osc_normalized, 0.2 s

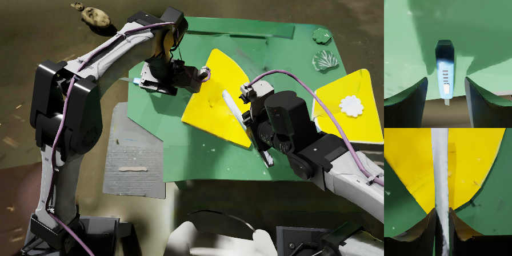R 270 -123 66, 54 39 -74, 58 -82 -1, 17. L 418 148 20, 1 0 -100, -98 19 -1, 48. Camera 54 2 723, 31 4 -95, 5 -100 -2

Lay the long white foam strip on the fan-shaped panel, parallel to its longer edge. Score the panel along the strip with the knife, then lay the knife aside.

[0.059, 0.022, 0.001, 0.028, 0.021, -0.214, 1.00, 0.011, -0.007, 0.057, -0.015, -0.043, -0.005, -0.11]
